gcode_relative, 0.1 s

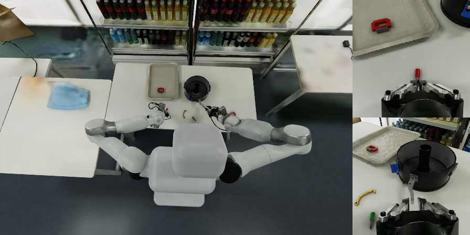R 462 -177 84, 62 45 -64, 58 -81 0, 20. L 445 132 13, 49 -12 -86, -26 -96 -1, 6. Camera -42 17 1303, 32 2 -95, 3 -100 -1

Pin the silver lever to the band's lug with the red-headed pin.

T1 G91 G1 X0.0 Y0.0 Z0.0 A0.0 B0.0 C0.0 S20.4
T2 G91 G1 X1.0 Y0.7 Z0.8 A0.0 B-0.2 C0.1 S0.0
